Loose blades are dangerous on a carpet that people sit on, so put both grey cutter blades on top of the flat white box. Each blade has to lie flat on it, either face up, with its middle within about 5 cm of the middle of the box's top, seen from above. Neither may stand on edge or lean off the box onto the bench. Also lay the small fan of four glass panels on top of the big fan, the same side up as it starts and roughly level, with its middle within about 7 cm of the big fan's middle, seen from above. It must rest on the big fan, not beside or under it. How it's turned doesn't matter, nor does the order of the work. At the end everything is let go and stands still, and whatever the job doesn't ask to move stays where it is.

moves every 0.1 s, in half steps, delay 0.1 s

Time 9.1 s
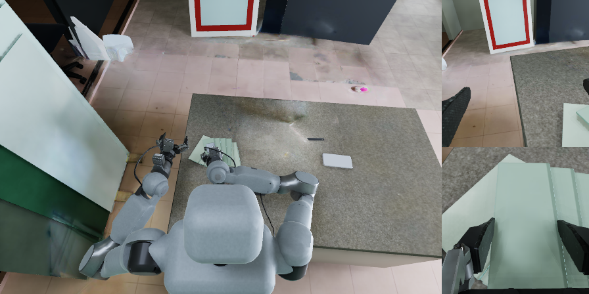C559 R492773407489570571598495520064e589734344 L451742414520518596598504479101e391755274

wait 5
R500504500
R500510500
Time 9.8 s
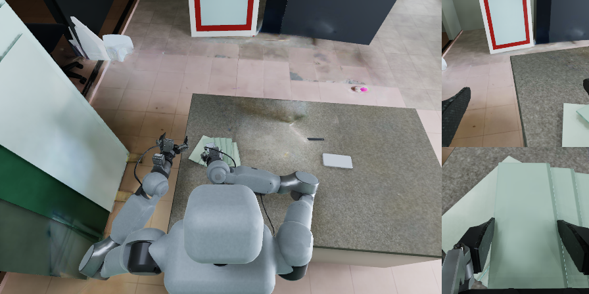C559 R492773407489570571598495520064e589734344 L451742414520518596598504479101e391755274

R499516498
R501520497e503482509
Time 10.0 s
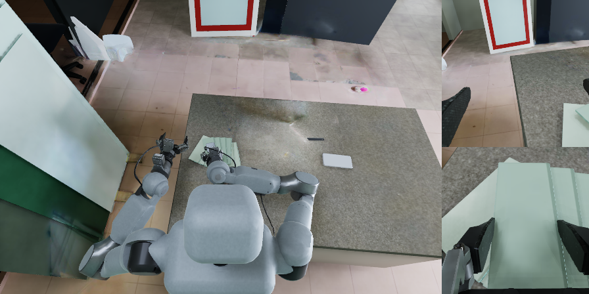C559 R492773407488569571598496520064e589734344 L451742414520518596598504479101e391755274

R502520499e504478511
R505518502
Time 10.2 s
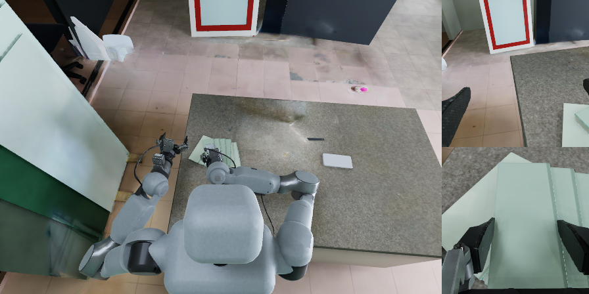C559 R492775407488570571598496520064e590733344 L451742414520518596598504479101e391755274

R503518501
R504520499
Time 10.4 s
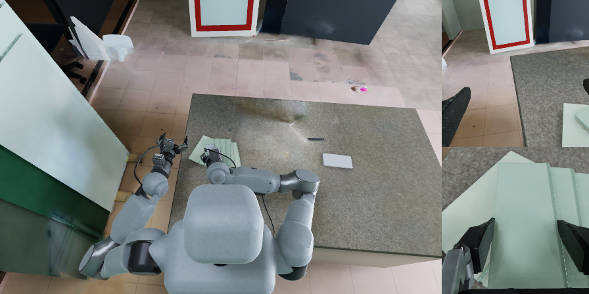C559 R492776407488569571598496521064e590732345 L451742414520518596598504479101e391755274

R504524499
R503526497e502488506
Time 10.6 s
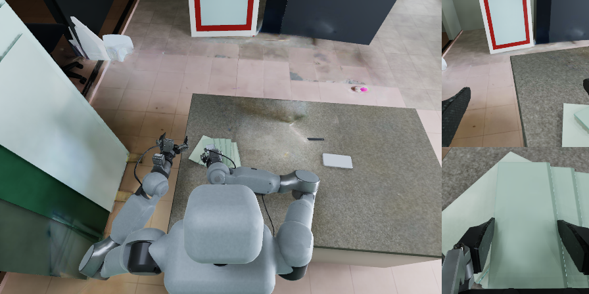C559 R492776407488569572598496520064e590732345 L451742414520518596598504479101e391755274

R500500500500500500490
R500500500
